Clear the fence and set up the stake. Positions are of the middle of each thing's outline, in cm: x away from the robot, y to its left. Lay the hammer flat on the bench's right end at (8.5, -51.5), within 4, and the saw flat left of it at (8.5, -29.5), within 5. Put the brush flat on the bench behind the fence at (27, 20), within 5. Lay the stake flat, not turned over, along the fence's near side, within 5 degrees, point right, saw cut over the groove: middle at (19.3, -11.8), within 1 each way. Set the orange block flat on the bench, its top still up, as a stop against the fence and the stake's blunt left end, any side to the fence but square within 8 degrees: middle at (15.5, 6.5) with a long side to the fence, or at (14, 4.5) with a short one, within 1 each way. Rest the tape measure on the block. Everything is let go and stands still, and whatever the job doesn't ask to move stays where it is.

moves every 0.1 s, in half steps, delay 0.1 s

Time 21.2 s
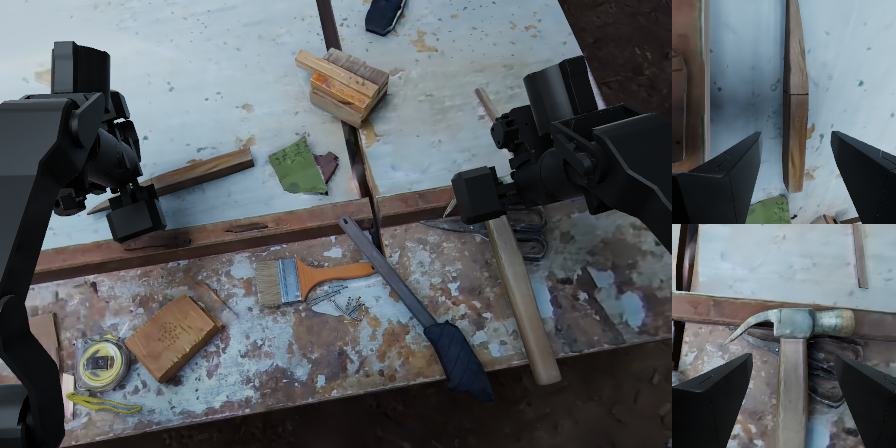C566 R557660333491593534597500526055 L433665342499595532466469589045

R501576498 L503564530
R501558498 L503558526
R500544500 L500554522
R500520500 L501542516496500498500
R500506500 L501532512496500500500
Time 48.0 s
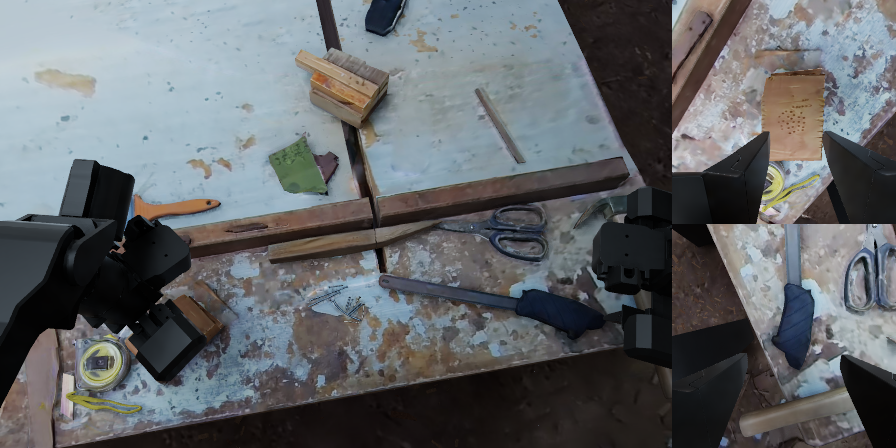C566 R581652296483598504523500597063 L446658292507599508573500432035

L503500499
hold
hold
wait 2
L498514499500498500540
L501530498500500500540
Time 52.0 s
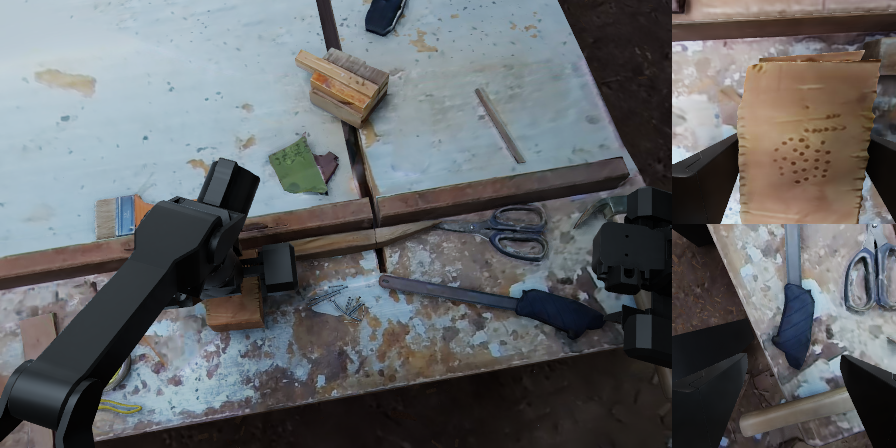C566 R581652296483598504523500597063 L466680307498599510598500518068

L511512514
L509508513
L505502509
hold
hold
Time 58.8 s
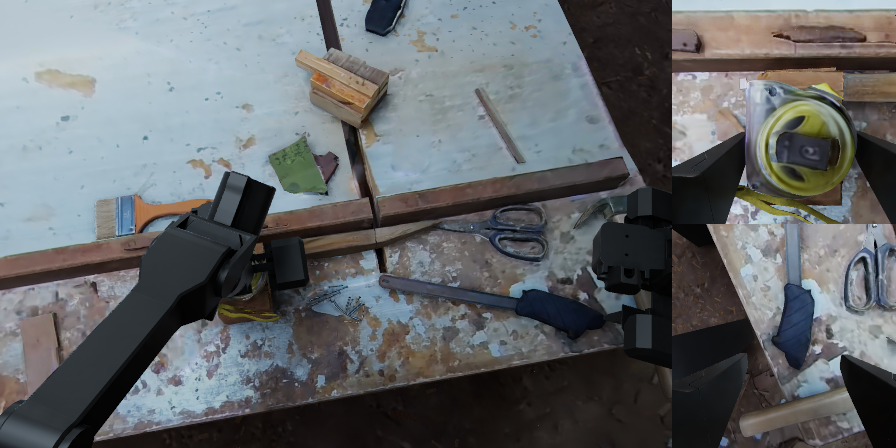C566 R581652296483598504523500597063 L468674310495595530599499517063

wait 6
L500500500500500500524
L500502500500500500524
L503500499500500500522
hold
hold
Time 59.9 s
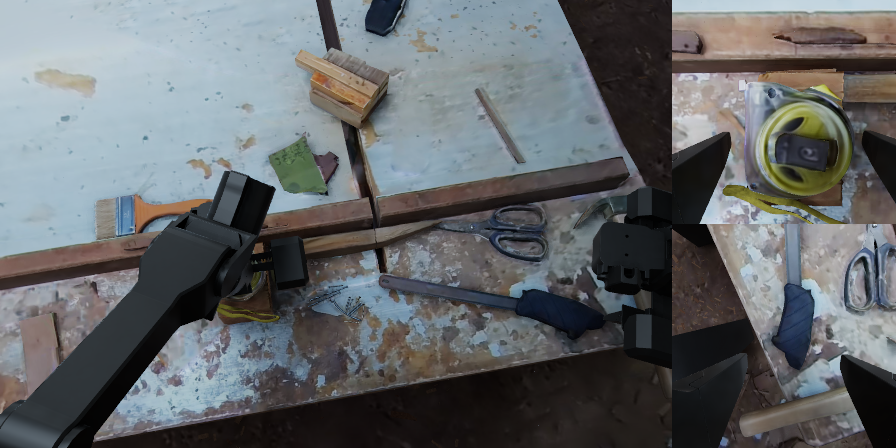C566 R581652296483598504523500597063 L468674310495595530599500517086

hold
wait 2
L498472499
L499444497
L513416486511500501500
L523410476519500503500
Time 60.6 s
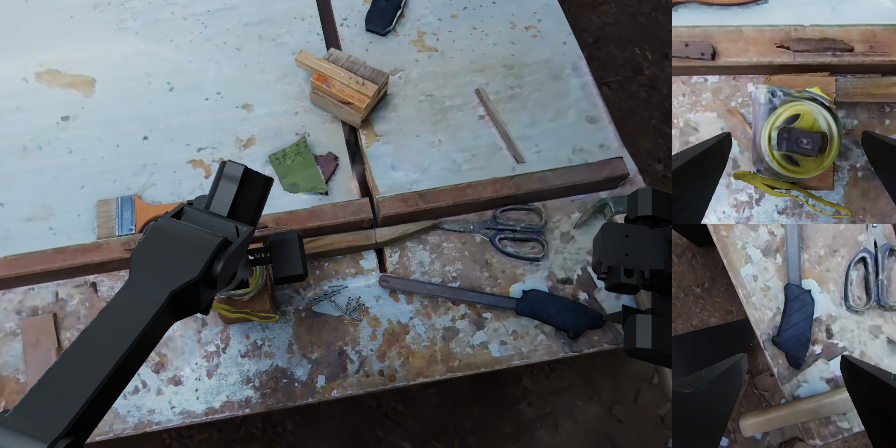C566 R581652296483598504523500597063 L468665309495595532599500517086

L528424471519500503500
L524436474517500502500
L512466484511500501500
L503490495
hold
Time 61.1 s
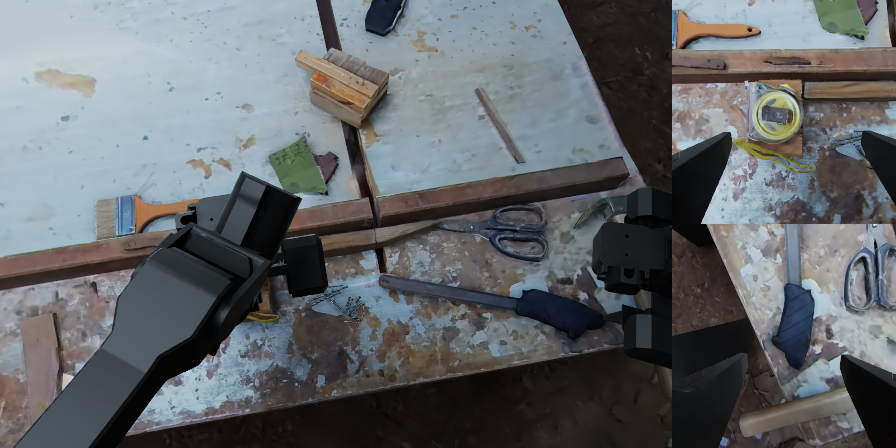C566 R581652296483598504523500597063 L473652304493590543599499517086

hold
hold
hold
hold
hold
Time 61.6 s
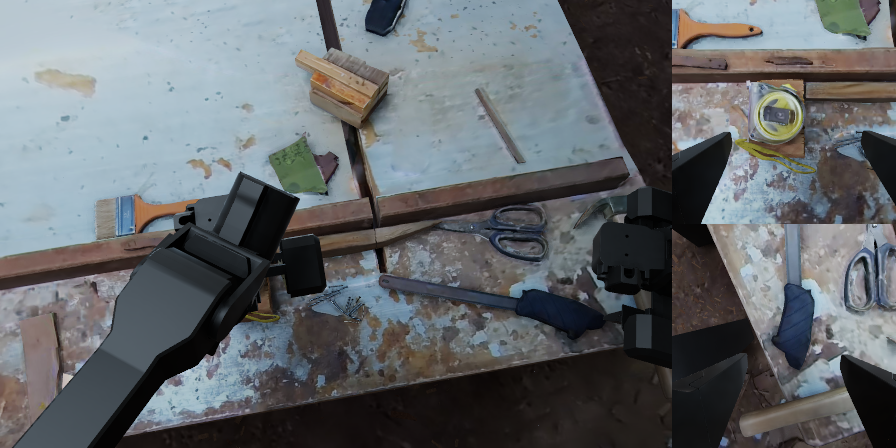C566 R581652296483598504523500597063 L473652304493590543599499517086

hold
hold
hold
hold
hold
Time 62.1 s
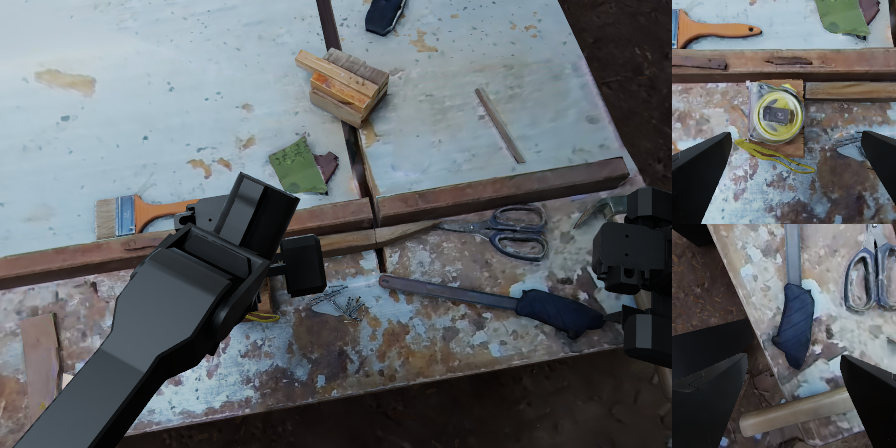C566 R581652296483598504523500597063 L473652304493590543599499517086

hold
hold
hold
hold
hold
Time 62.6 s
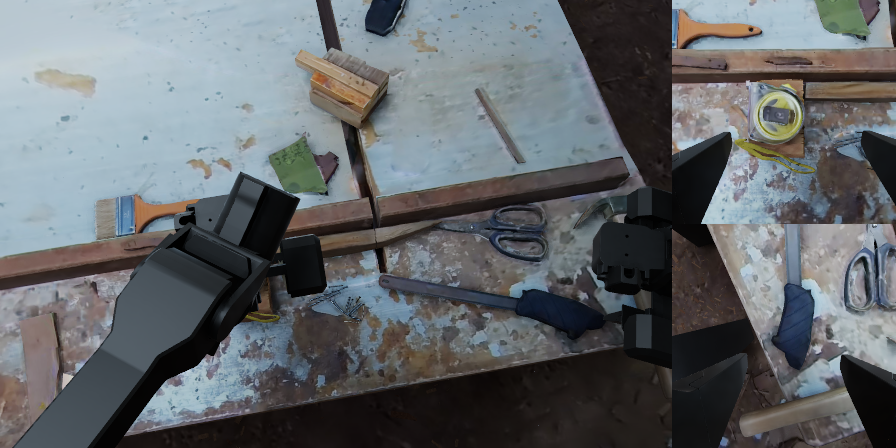C566 R581652296483598504523500597063 L473652304493590543599499517086

done
